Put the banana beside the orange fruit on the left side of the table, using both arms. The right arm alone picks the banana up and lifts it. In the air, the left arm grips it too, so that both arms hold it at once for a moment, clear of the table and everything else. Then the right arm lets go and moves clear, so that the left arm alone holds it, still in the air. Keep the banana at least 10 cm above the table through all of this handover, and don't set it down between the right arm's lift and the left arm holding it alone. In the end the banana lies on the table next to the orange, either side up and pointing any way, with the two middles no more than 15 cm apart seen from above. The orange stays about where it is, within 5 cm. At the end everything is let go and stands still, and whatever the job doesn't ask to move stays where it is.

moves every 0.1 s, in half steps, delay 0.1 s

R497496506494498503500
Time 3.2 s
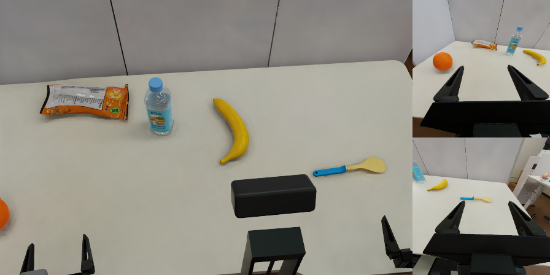C555 R595684334490497599599492510098 L429684322485500599598489514098

R495500512487494507500
R487494525477490512491
R477490534469486513491
R463482553457484512491
R449476567451484509495
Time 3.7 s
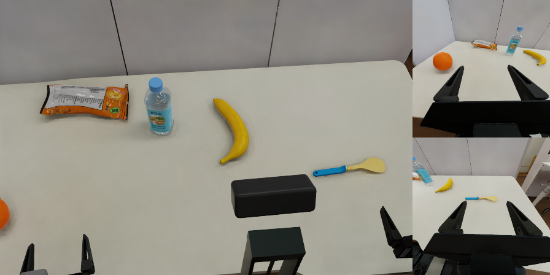C555 R592681339482511598598504518089 L429684322485500599598489514098

R433474584449490505493
R397478584452476499495
R391488586455482491493
R399494584459492490495
R390502577463490488493
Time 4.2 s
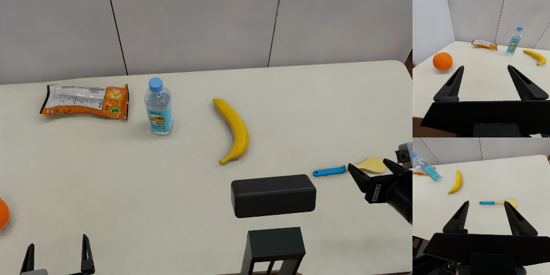C555 R574674359473545585596517522079 L429684322485500599598489514098

R390508577467492487495
R390520573467492485493
R390526573467494485495
R391536569469496485493
R389544569469496485495
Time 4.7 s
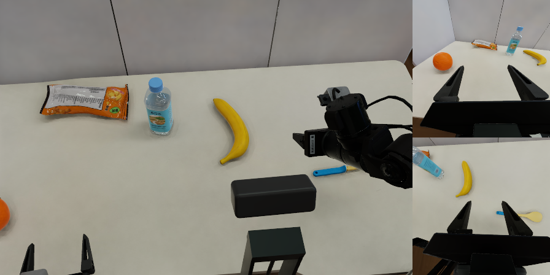C555 R548675377474568568596514522068 L429684322485500599598489514098

R395560564465496484500
R397568566465496484500
R418574556465498484500
R435576546467500485500
R463564530475500487500
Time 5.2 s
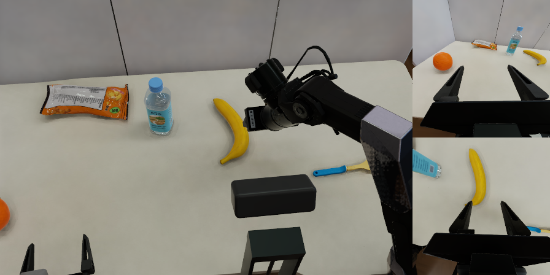C555 R525687392482587546597510520065 L429684322485500599598489514098

R478552522483500492500
R493528509490500495500
R497510506
R504504500
R504506500
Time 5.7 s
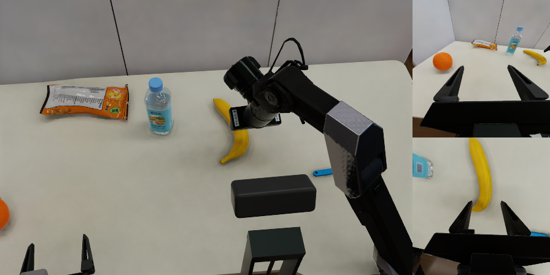C555 R520695395485592537598508520065 L429684322485500599598489514098

R504508498
R504508498
R504506500
R504504500
hold
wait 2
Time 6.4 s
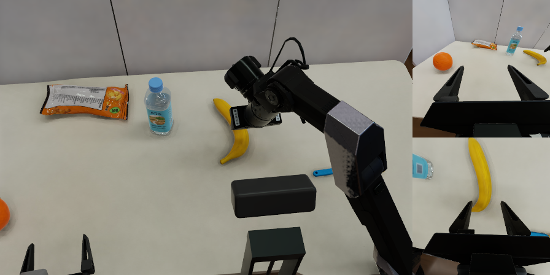C555 R521695395485592537598508520065 L429684322485500599598489514098

hold
R496514504498500500500
R491530509496502498500
R490552517494502495500
R490566521494502495500
R492554519
R494540516498500498500
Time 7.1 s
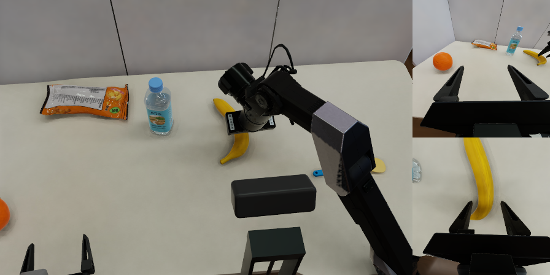C555 R519705398488593534598506519065 L429684322485500599598489514098

R497528510
R497518508
R498510504500500500460
R500502502500500500460
R500500502500500500460
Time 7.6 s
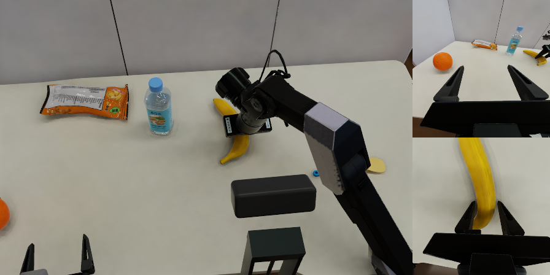C555 R518710400489594533598505518044 L429684322485500599598489514098

R500500502500500502464
R500502500500500500465
R500500502500500500465
R498500500
hold
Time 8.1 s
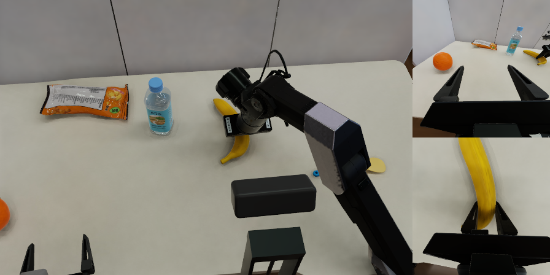C555 R518710400489594533598506518036 L429684322485500599598489514098

hold
hold
R500486498504496500490 L508494503498506496500
R500470496508492503490 L515488508495510493500
R499450494517482508490 L529478515491520487495
R497436492525476511490 L534472519488524483495
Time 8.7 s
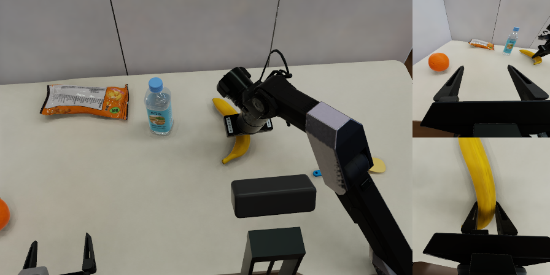C555 R518708400487593535597505523036 L431683323491502600599486509097

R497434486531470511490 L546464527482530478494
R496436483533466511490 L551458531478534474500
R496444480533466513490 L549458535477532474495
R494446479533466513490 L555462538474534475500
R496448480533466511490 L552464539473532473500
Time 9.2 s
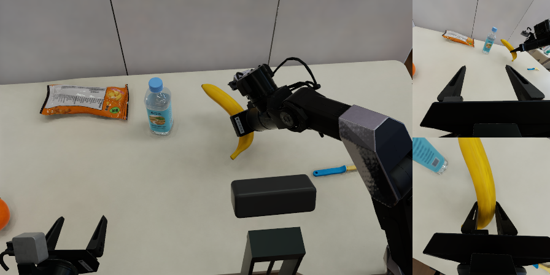C555 R517694398466579552586503551035 L443672329520514597593465486089

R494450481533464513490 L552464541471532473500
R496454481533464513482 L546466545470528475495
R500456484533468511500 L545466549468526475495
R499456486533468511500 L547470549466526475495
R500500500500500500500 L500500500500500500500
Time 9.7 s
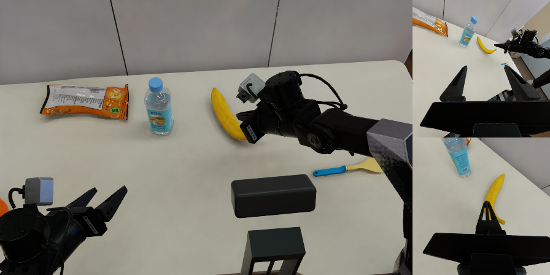C555 R515682393441558557565492575000 L456662338550526583575440474083

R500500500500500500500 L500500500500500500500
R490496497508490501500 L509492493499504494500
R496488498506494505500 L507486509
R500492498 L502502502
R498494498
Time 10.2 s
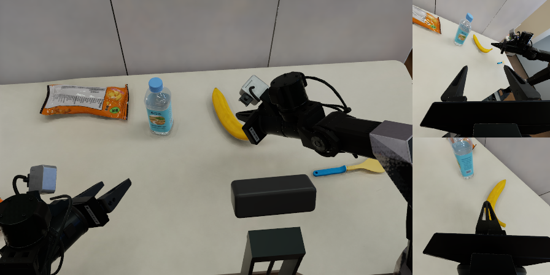C555 R515682393439556556562490578000 L457661339552526581573438473081

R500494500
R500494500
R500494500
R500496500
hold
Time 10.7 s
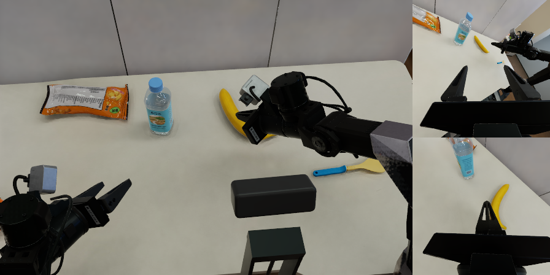C555 R515682393439556556562490578000 L457661339552527581573438473081

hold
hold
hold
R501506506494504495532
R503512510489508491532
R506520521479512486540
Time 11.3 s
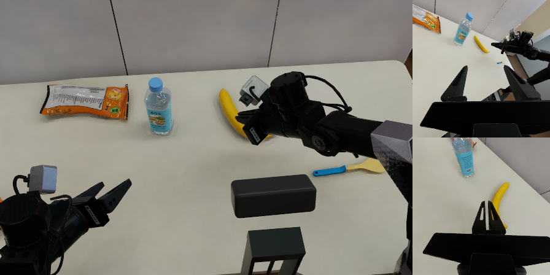C555 R515682393441558555563491577018 L457661339552527581573438473081

R509530527470514481537
R515536532464520476525
R519536532460522474510
R520534524464520474500
R522532522470518477500
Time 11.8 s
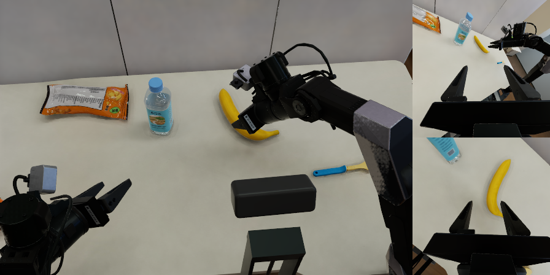C555 R519690398461582542573500568064 L457661339552527581573438473081

R517524512479512484500
R513518507487508489500
R508512503493504493500
R502504504
hold
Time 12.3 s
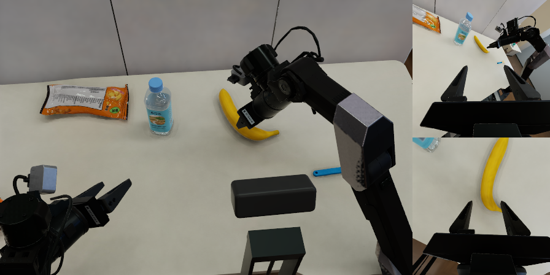C555 R522694400474591532578500562064 L457661339552527581573438473081

hold
hold
hold
R495516506500502500500
R489526513
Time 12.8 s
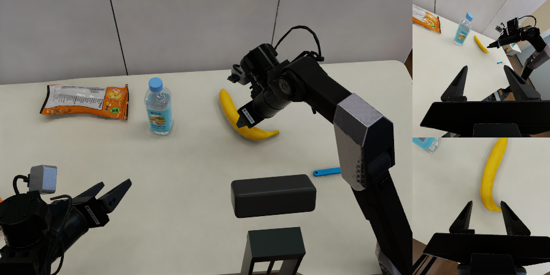C555 R522694400473591533579500562064 L457661339552527581573438473081

R484548519498504500500
R482568522
R484564517
R489552511498502498500
R491532507
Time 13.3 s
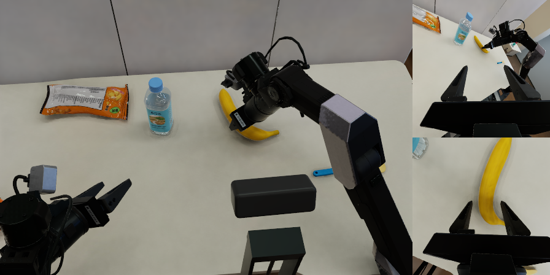C555 R519705405474591533580501560064 L457661339552527581573438473081

R492520503
R494510499500498500460
R496504498500500500460
R498504498498500498460
R498502498498498498466
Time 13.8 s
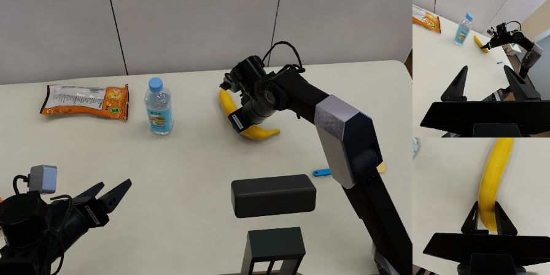C555 R518708407475591534581501559035 L457661339552527581573438473081

R498506496498498498467
R498504496500500500467
hold
hold
hold
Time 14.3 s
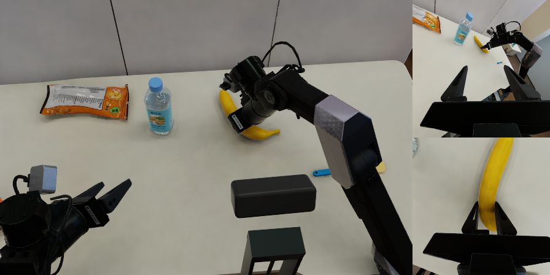C555 R518708407475591534581501559034 L457661339552527581573438473081

hold
R500482496500498504490 L505498507500502498487
R501464492499498508490 L511496513501504494487
R504438484496496520490 L518492526499504490493
R502418480497494530490 L525490533499506488500
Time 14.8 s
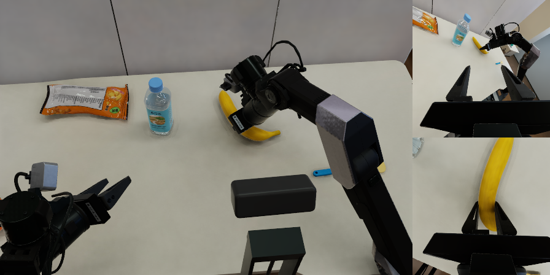C555 R518706404471591531580505560034 L459659341554524581571435472069

R506404477496492540490 L534488538499510486500
R505406470494490544490 L540488542498510482500
R506418464494490544490 L546490543496510481500
R502426462493490546490 L548490541496512481500
R500432458493490546490 L550490539496514481500
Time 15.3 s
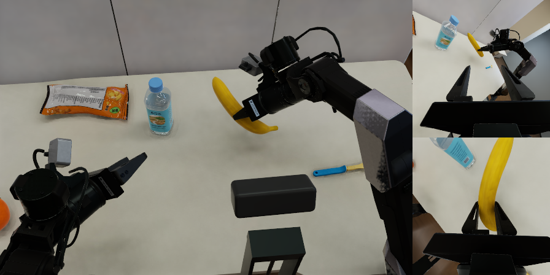C555 R516684395438576520565536567034 L467654350563515576557425467069

R500436458494492544490 L550492539496512481500
R499438454492490543490 L551494535494512481500
R497440451492490543490 L553494533494514481500
R495442451494490544490 L553496533494514481500
R495446449493490546490 L553496535494514483500
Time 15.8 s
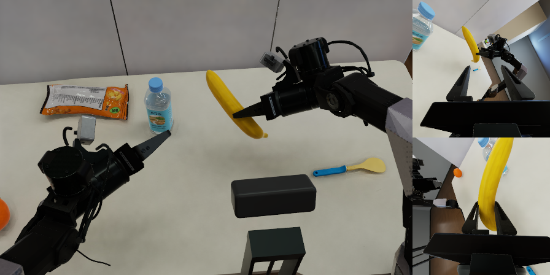C555 R513669383411546507538563568034 L479650358573505569539415465069

R493448447493488546490 L553498533494514483500
R494450443494488544490 L553498533494514483500
R493458449494490538490 L545502529493514485500
R491466451497490534490 L540504526495512487500
R494478463500492524490 L528504519497508492500
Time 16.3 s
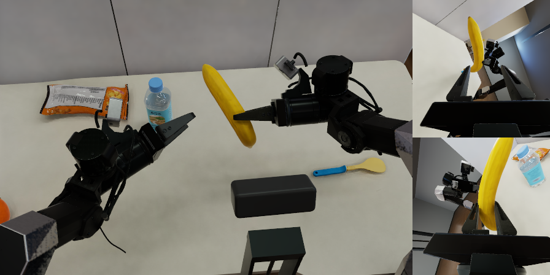C555 R511655371401510496505576565034 L491648365580496560521409465069

R497488472500494516490 L521506514496506496500
R499492486499496508490 L509504507
R501498494 L504500502
hold
hold
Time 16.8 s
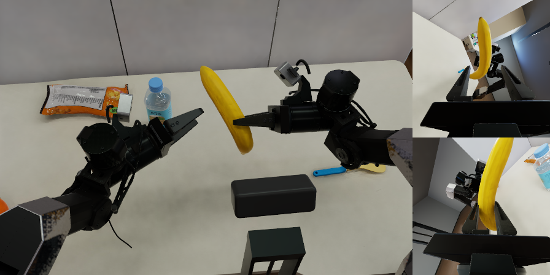C555 R510653367400500492495577564034 L494649367582495557517407467069

hold
hold
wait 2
L515498508
L529494515
L548496527
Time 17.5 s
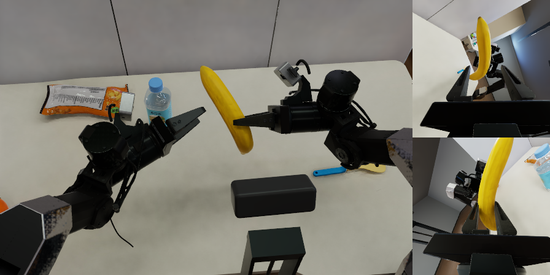C555 R510653366400500492495576564034 L496648368582494557517408466069

L559500536498502502500
L551506531
L540508526
L526506519
L517502512
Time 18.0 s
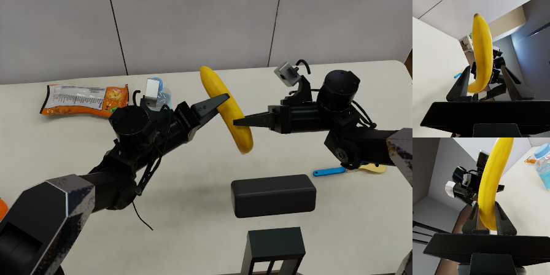C555 R510653366400500492495576564034 L507647374583494556516407466069

L507504507498500502460
L504504502498500502460
L500502500500498502460
L500498500500500500464
L500498498500500500466
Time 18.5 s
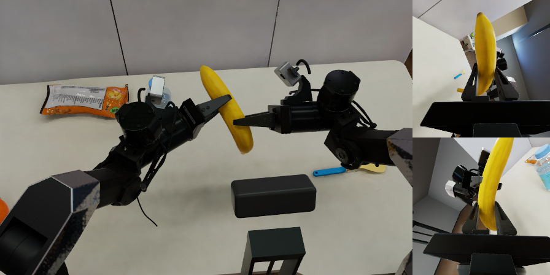C555 R510652366400500492494576565034 L508648375583495556517407467034

L500498500500500500467
L500498500500500500467
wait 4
R500500500500502500535
R500500500500502500535
R500500500500500500529
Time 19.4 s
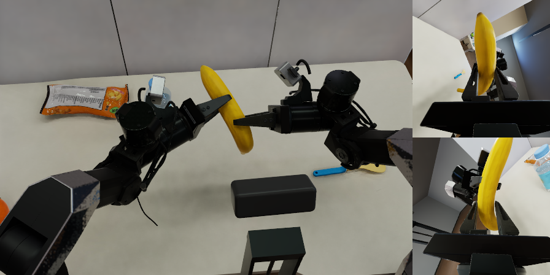C555 R510653367400500492495577564049 L508647375583495556517407467034

R500498500502500502510
hold
hold
hold
hold
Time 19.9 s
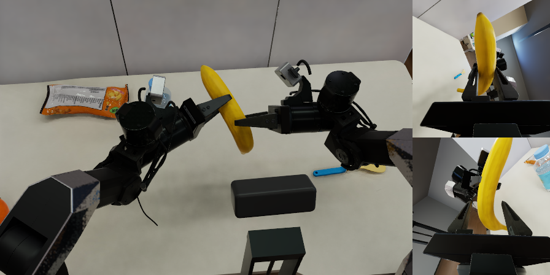C555 R510653367400499492495576565068 L508647375583495556517407467034

R520494500
R542490502
R580468508
R603452512
R609436515
R605428514
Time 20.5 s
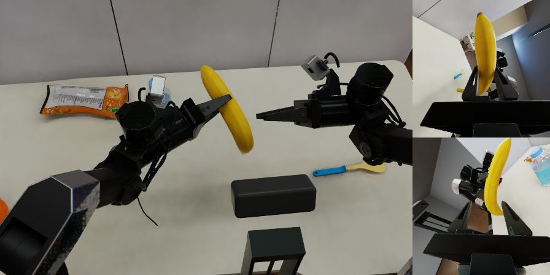C555 R525648367400500490494577563068 L508647375583495556517407467033

R581436512
R559450510
R530474505
R512490505
R504498502
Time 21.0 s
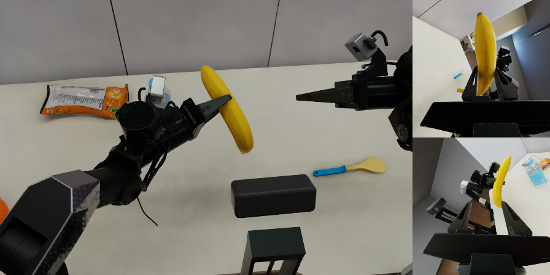C555 R540637368400500492495577564068 L508647375583495556517407467033

R502498502
R502496502
R502496502
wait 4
L484506496496498504490
L466508495491498507490
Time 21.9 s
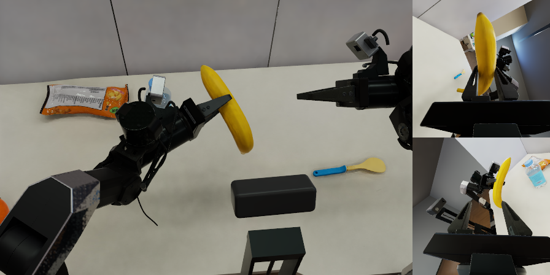C555 R540637368400500492495576564068 L508648375583496556517407468033

L435512487484494515490
L411512485482490518490
L390514479478488522490
L378518478475488526490
L369520479473484527490
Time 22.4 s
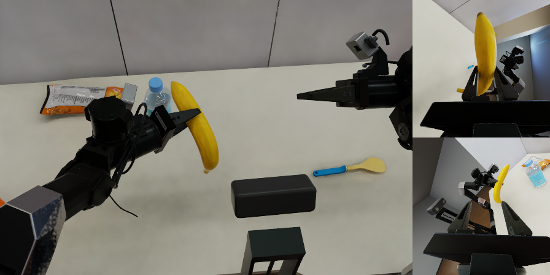C555 R540637368400500492495576564068 L490656372579521558535407487033

L369520479471484527490
L371526479469484527490
L373532481467482527490
L375540482465482529490
L377546484465482531490
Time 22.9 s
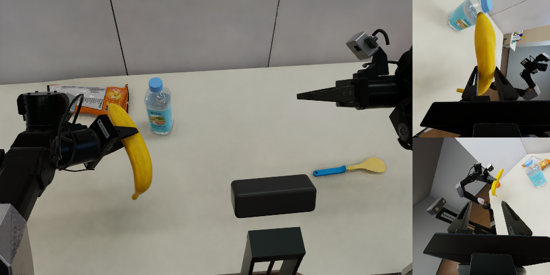C555 R540637368400500492495576564068 L460664365562555556559420514033

L379554486463482530490
L383558484461484528490
L387562485461482528490
L391566485461482530490
L401572484463486530490
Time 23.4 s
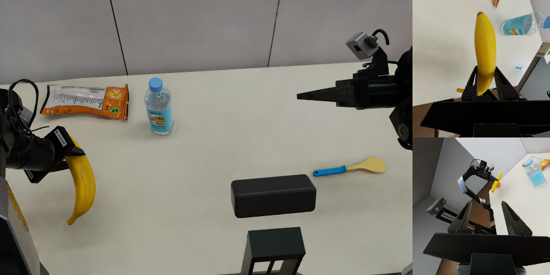C555 R540637368400500492495576564068 L431677360534585541574449544033

L407578485463486528490
L423580486465486527490
L435582487467488525490
L454576493474492520490
L466572495479492514490
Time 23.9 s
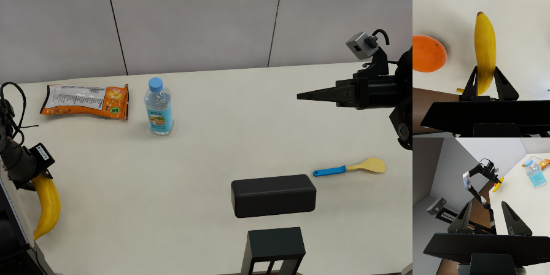C555 R540637368400500492495576564068 L410695357506598517577485562033

L480560496485494511490
L488550497489496507490
L496538500494498503490
L500528500
L500520500498500502490
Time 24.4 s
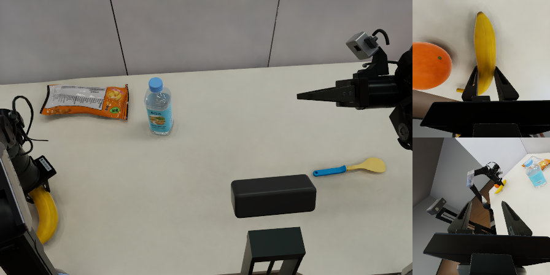C555 R540637368400500492495576564068 L406707356499600507575496566033

L498514500
L500508500
hold
hold
hold
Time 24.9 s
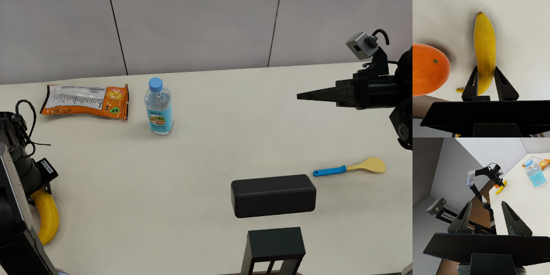C555 R540637368400500492495576564068 L406709356498600506575497567033

hold
L500502500498500500525
L500500500498500500525
L500500500500500500521
hold
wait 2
